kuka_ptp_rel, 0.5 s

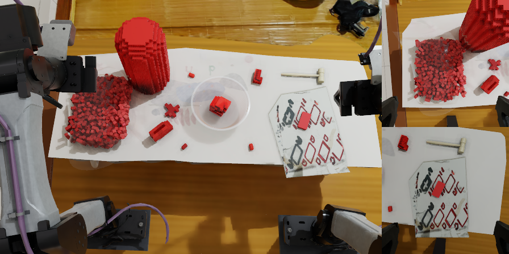R joints -8 71 80 -74 -8 -13, 268 -289 264, 42 8 -90, 13 -99 -3, 85. L joints 12 75 91 -78 7 11, 282 315 305, 47 -2 -88, -1 -100 2, 90. Camera -47 50 933, 33 2 -94, 4 -100 -1

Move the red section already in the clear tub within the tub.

R: PTP_REL {A1 16.44, A2 -0.89, A3 -23.82, A4 29.29, A5 -8.64, A6 -6.52}
R: GRIP(67.5)
